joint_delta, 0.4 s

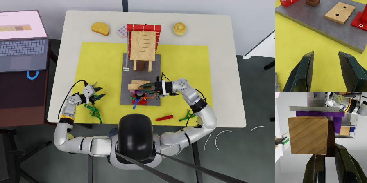R joints -64 -78 33 -15 -99 -23 -56, 242 -26 267, 0 98 -22, -100 -1 -5, 11. L joints -14 72 -15 5 -51 1 -53, 286 181 78, 46 -78 -43, -86 -51 1, 34. Camera -5 0 1024, 30 -1 -96, 0 -100 1

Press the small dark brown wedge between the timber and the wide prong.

R465510529512498434498489 L500500500500500500500499
